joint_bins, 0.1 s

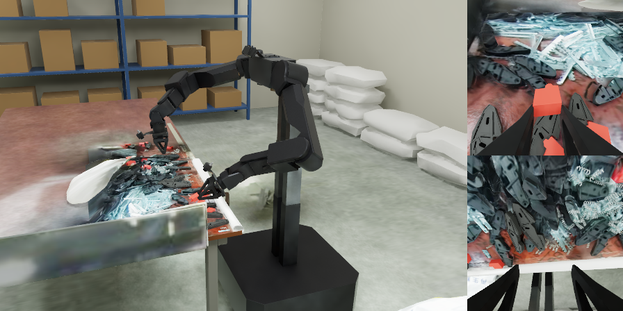R joints -72 25 92 -81 -107 -65 65, 581 -136 164, -14 5 -99, -18 -98 -3, 58. L joints 16 -51 -65 105 61 40 1, 508 252 91, 84 -16 -51, -17 -99 3, 29. Torso joints 51. Base. Camera 860 1682 796, -31 -89 -34, -95 32 0

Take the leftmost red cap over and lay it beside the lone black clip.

128 129 129 127 128 128 127 152 126 123 131 125 130 126 130 55 128 128 128 128
